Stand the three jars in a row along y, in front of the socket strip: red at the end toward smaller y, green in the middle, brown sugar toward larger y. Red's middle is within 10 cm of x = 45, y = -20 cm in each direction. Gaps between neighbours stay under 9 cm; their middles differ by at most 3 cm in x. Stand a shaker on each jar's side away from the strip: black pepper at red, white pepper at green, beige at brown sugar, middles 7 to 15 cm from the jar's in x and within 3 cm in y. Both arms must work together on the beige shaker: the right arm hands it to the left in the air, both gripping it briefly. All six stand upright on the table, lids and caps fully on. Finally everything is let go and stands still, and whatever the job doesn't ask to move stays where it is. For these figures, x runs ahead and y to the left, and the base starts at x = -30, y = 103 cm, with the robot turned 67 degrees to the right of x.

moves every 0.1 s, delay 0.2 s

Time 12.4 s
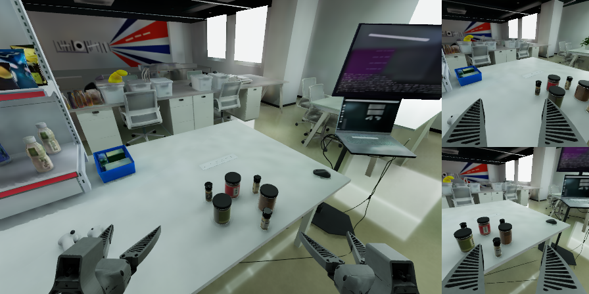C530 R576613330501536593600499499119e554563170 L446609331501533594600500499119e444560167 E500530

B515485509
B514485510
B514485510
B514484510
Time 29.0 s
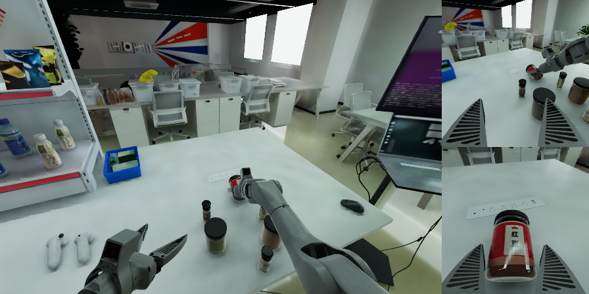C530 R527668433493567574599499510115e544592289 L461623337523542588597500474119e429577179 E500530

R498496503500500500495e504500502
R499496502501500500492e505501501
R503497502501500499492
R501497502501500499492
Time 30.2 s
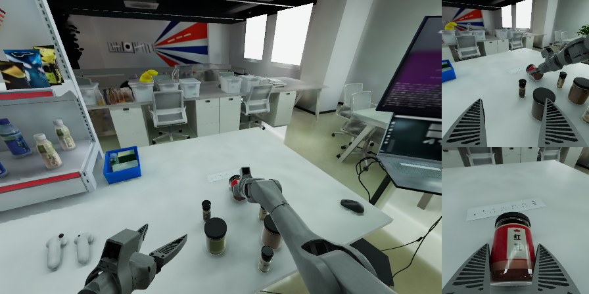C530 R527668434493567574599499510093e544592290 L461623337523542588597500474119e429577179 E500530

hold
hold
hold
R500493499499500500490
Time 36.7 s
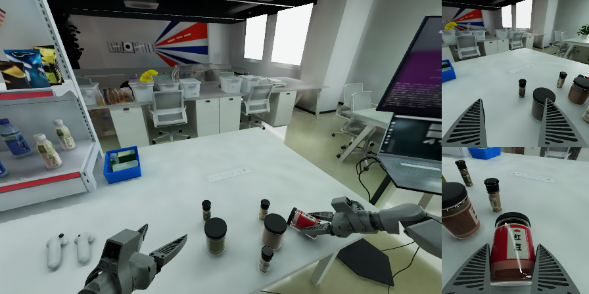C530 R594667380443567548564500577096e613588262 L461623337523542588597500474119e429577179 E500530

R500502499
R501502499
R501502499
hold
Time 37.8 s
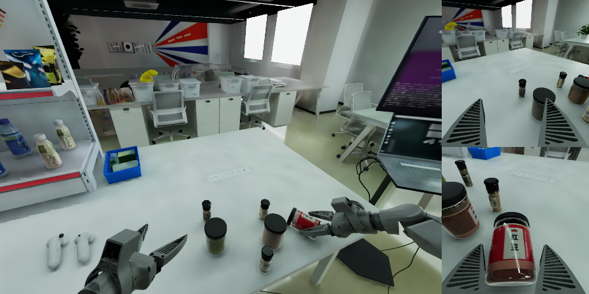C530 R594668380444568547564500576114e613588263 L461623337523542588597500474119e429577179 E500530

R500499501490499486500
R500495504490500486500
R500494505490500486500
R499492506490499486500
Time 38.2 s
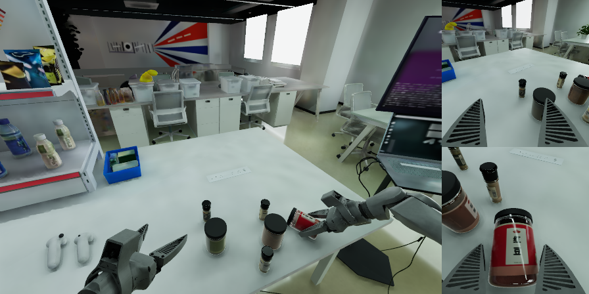C530 R594670379456582536564501577114e615584267 L461623337523542588597500474119e429577179 E500530

R498491507490499486500
R497490509490500487500
R496489511491500487500
R497489511491501487500
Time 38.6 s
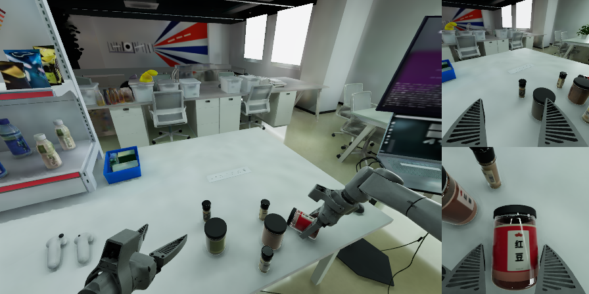C530 R595671377475595520563501578114e612581278 L461623337523542588597500474119e429577179 E500530

R497490510491501487500e479480542
R497490510491500487500e476477542
R498485514492501488500
R496487513494501490500
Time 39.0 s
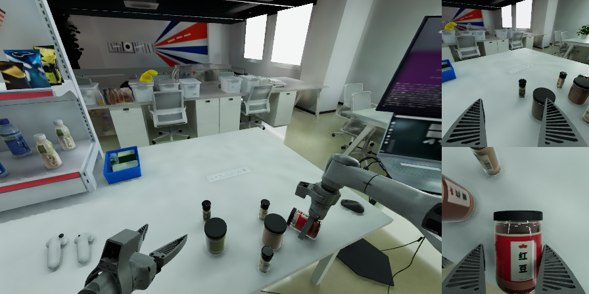C530 R594671376494600503563501578115e603576294 L461623337523542588597500474119e429577179 E500530

R495492510495500492500
R496495506498500496495e485489515
R496496505500499499495e498492506
R500495504501500500492
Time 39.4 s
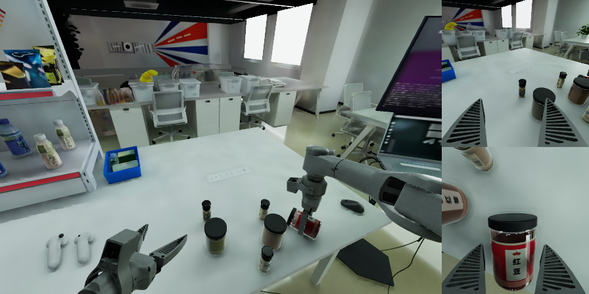C530 R594669379508599493563500577114e592571305 L461623337523542588597500474119e429577179 E500530

R499498502500500500492
R499499501500500500492
R499499501500500500492
R499500500500500500492
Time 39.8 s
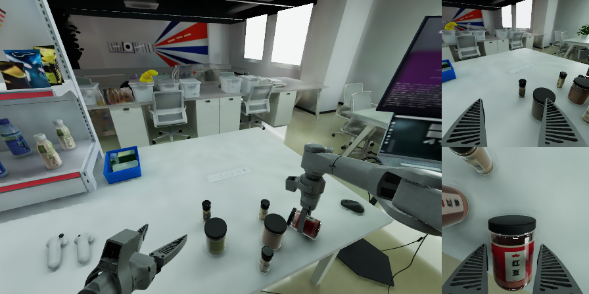C530 R594668380508599493563500578102e592569307 L461623337523542588597500474119e429577179 E500530

R499500500500500500492
R499500500500500500492
R500500500500500500492
R500500500500500500492
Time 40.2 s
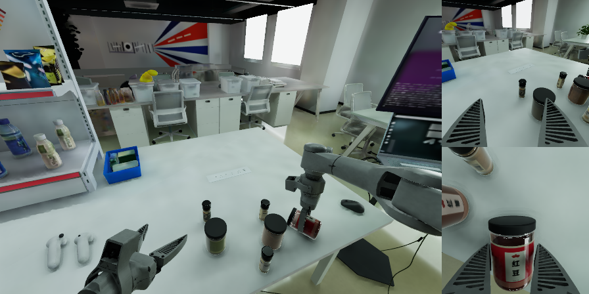C530 R594668380508599493563500578089e591569307 L461623337523542588597500474119e429577179 E500530

R500500501500500500492
R500500501500500500492
R500500501500500500495
R501500501500500500495
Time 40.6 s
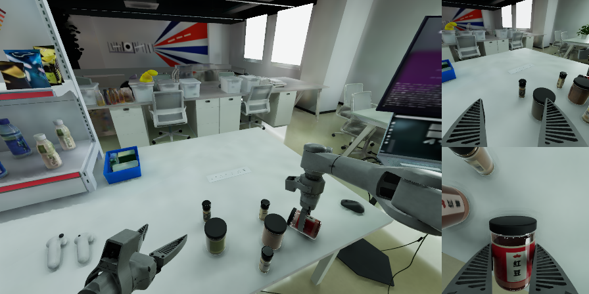C530 R594668380508599493563500577083e591569307 L461623337523542588597500474119e429577179 E500530

R501500500500500500506
hold
hold
hold
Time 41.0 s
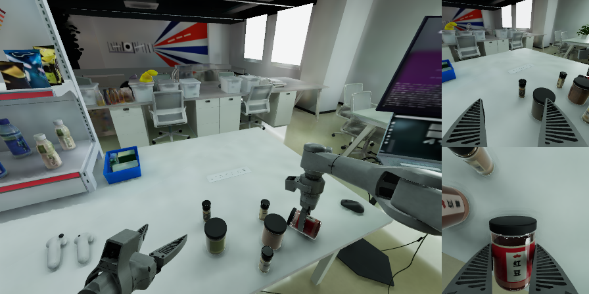C530 R593668380508599493563500577083e591569307 L461623337523542588597500474119e429577179 E500530

R500493501501500500490
R500486501
R501475501501501501490
R502467502e519476502
R503478503e513481503
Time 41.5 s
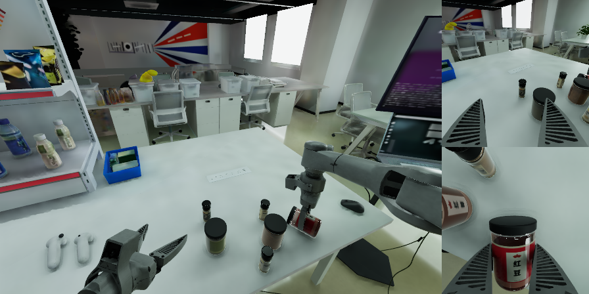C530 R593664379507600494563500577083e593568307 L461623337523542588597500474119e429577179 E500530

R503487508
R501497502
hold
hold
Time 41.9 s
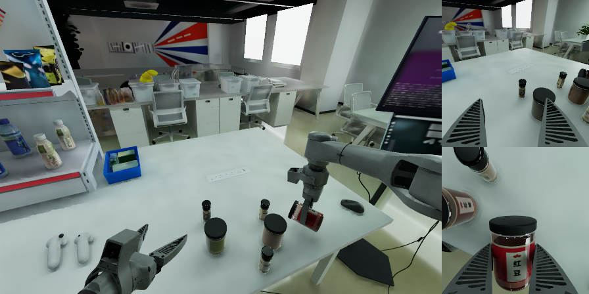C530 R593658380507600494564500577083e598562307 L461623337523542588597500474119e429577179 E500530

hold
R500491502503503504490
R499483505506505507490
R502489506508507508490
R501499505508507509490
R502505503508507509490e523505478
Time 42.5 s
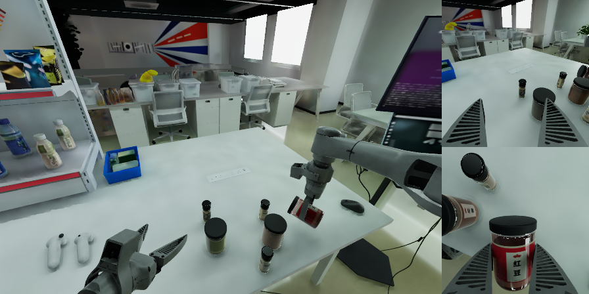C530 R592653383500600501567499574083e602562304 L461623337523542588597500474119e429577179 E500530

R502506502509507509490e523506476
R505500507510508508490
R504505503509507508490
R501508501509507508490
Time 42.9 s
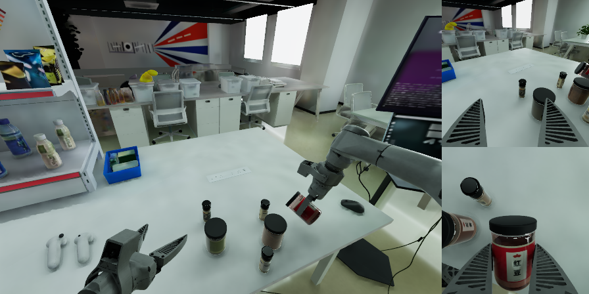C530 R592651387487598516575499566082e611564296 L461623337523542588597500474119e429577179 E500530

R501508501509507508490
R501509500509506508490
R501509501510506507490
R500509501510507507490
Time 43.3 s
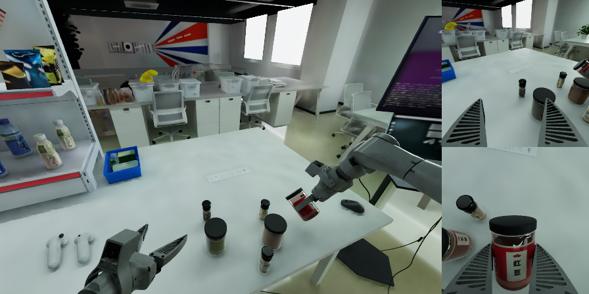C530 R592651391478592533582499558082e616570285 L461623337523542588597500474119e429577179 E500530

R499510500510507507490
R499509501510507506490
R499509501510507506490
R498508501511506506490
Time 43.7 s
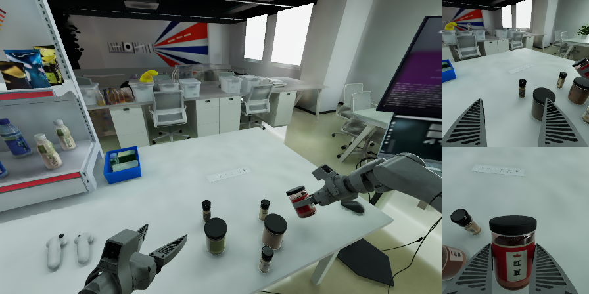C530 R592650394473583548587499550082e619575274 L461623337523542588597500474119e429577179 E500530

R497507502511506506490
R496507502511507506490
R496505504512507506490
R496505504512507506490
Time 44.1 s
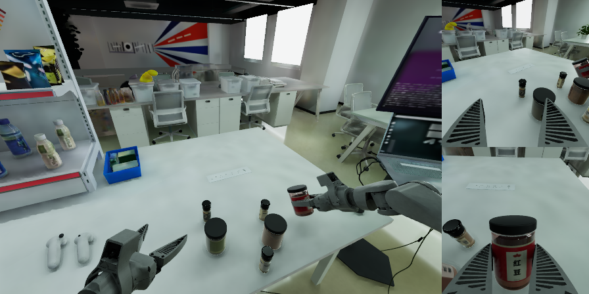C530 R593651397473570566592499539082e619582259 L461623337523542588597500474119e429577179 E500530

R497503505512507505490
R498501506513507504490e487516477
R499500506513507504490
R500502506513508504490
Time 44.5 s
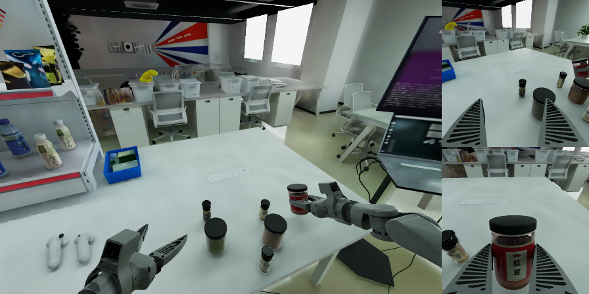C530 R592652400475557578595499531082e616588250 L461623337523542588597500474119e429577179 E500530

R500503506513508504490
R499502506513507503490
R500501507513508503490
R500500507514508503490
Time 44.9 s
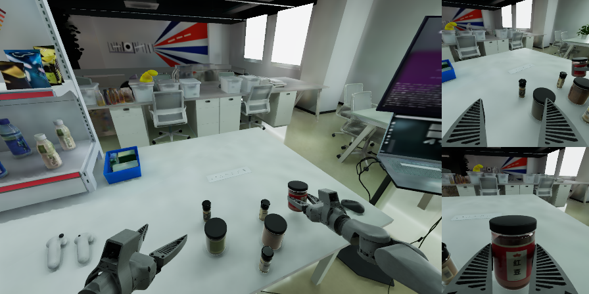C530 R591651404483538591598499519082e607597243 L461623337523542588597500474119e429577179 E500530

R500499508514508502490
R500506508512507502490
R499512507510505502490
R499512506507503501490
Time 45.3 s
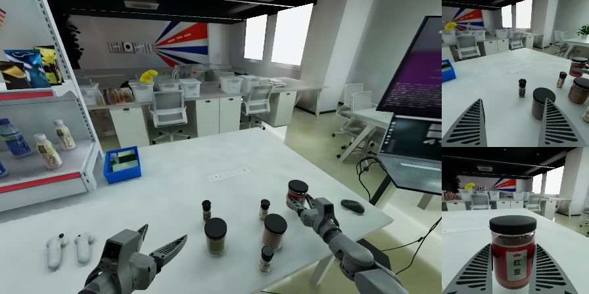C530 R592653406492520598600499508082e594604243 L461623337523542588597500474119e429577179 E500530

R499506505505502500490
R499505503503501500490
R498506501
R498505501
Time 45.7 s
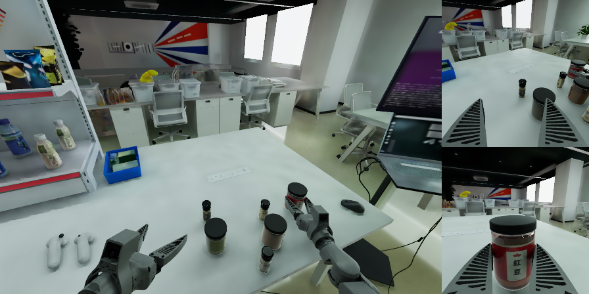C530 R592658408496512599600500504082e584608249 L461623337523542588597500474119e429577179 E500530

R498504501
R498503501
R498503501
R498503501
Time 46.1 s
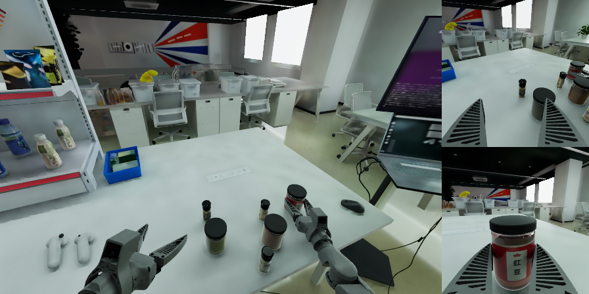C530 R592661408497512599600500503082e582608252 L461623337523542588597500474119e429577179 E500530

R498502500
R498500500501500500534
R498499500501500500534e495501503
R497500500501499500522
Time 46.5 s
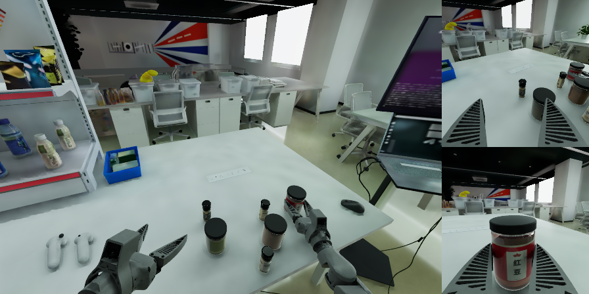C530 R592663408497512599600500503082e580608254 L461623337523542588597500474119e429577179 E500530

R500500500500500500505
hold
hold
R502502498
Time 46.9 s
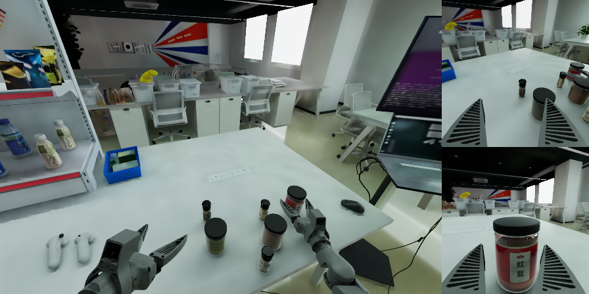C530 R591662408496510599600500504115e579608255 L461623337523542588597500474119e429577179 E500530

R501502499
hold
hold
hold
